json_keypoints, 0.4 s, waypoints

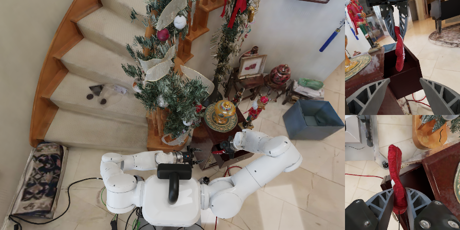R 373 -354 95, 18 12 -98, 98 -3 18, 16. L 342 -190 61, 24 -92 -31, -95 -15 -28, 49. Camera -157 3 1382, 52 1 -85, 4 -100 1
{"right": {"points": [351.4, -367.9, 211.9, 355.6, -353.1, 91.6, 390.7, -354.0, 98.0]}, "left": {"points": [313.3, -79.1, 97.5, 308.9, -195.0, 51.0, 374.6, -184.6, 70.6]}}

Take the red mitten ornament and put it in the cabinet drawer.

{"right": {"points": [383.5, -422.7, 200.7, 395.2, -409.5, 81.6, 414.8, -411.5, 85.0]}, "left": {"points": [302.8, -40.7, 111.9, 293.9, -157.2, 63.6, 369.5, -145.0, 86.2]}}
